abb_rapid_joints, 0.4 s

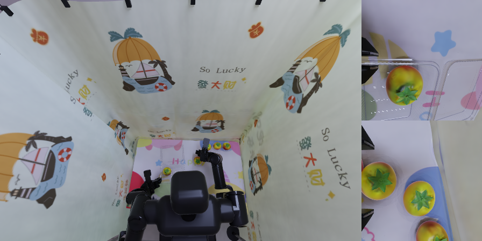R joints 0 -3 5 -101 -71 68 -72, 401 -153 98, 31 -5 -95, -27 -96 -3, 81. L joints 47 17 10 -124 42 53 -1, 200 218 51, 43 -36 -82, 2 -91 41, 12. Camera 55 16 1454, 44 1 -90, -3 -100 -2
T_ROB_R: MoveAbsJ [-0.1,-2.7,5.2,-101.3,-71.0,68.5,-71.5], vmax, fine, tool0;
T_ROB_R: g_MoveTo 80.7;
T_ROB_L: MoveAbsJ [46.7,17.2,9.6,-124.1,42.3,53.5,-1.4], vmax, fine, tool0;
T_ROB_L: g_MoveTo 11.9;

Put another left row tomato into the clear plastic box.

T_ROB_R: MoveAbsJ [-2.8,-9.2,15.1,-89.2,-65.8,55.4,-59.5], vmax, fine, tool0;
T_ROB_R: g_MoveTo 81.6;
T_ROB_L: g_MoveTo 2.9;
